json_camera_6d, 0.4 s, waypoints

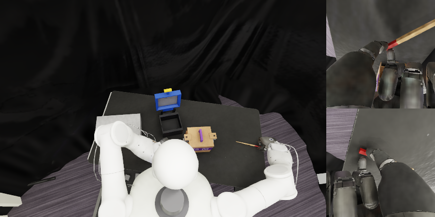R 674 264 1258, 0 48 88, -43 79 -44, 11, tips -38 -89 198, -37 -107 197, -23 -72 106, -6 -78 95, 15 -80 89. L 38 292 1196, 0 48 87, 58 -71 40, 4, tips -39 92 193, -38 105 194, -18 76 104, 0 81 93, 21 83 87. Camera 1243, 0 -48 -88
{"right": {"position": [0.674, 0.264, 1.258], "rotation": [0.903, 0.375, -0.210, -0.430, 0.791, -0.436], "gripper": 0.011, "thumb": [-0.038, -0.089, 0.198], "index": [-0.037, -0.107, 0.197], "middle": [-0.023, -0.072, 0.106], "ring": [-0.006, -0.078, 0.095], "little": [0.015, -0.080, 0.089]}, "left": {"position": [0.038, 0.292, 1.196], "rotation": [-0.813, -0.510, 0.280, 0.582, -0.711, 0.396], "gripper": 0.004, "thumb": [-0.039, 0.092, 0.193], "index": [-0.038, 0.105, 0.194], "middle": [-0.018, 0.076, 0.104], "ring": [0.000, 0.081, 0.093], "little": [0.021, 0.083, 0.087]}}

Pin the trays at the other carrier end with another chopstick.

{"right": {"position": [0.674, 0.264, 1.259], "rotation": [0.904, 0.374, -0.208, -0.428, 0.792, -0.436], "gripper": 0.011, "thumb": [-0.038, -0.089, 0.198], "index": [-0.037, -0.107, 0.197], "middle": [-0.023, -0.072, 0.106], "ring": [-0.006, -0.078, 0.095], "little": [0.015, -0.080, 0.089]}, "left": {"position": [0.038, 0.292, 1.196], "rotation": [-0.814, -0.510, 0.280, 0.582, -0.710, 0.397], "gripper": 0.000, "thumb": [-0.039, 0.092, 0.193], "index": [-0.038, 0.105, 0.194], "middle": [-0.018, 0.076, 0.104], "ring": [0.000, 0.081, 0.093], "little": [0.021, 0.083, 0.087]}}
